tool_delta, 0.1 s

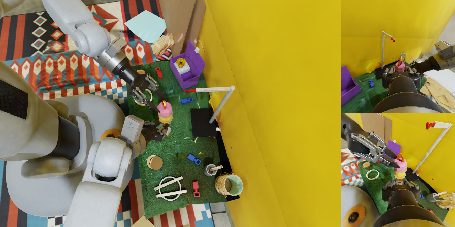R -23 698 217, 42 74 52, 86 -15 -48, 28. L -30 611 253, 70 47 -54, -51 -21 -83, 47. Camera 848, 0 94 35, 100 0 0

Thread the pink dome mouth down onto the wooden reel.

R500500500500500500487 L495501503500500500489
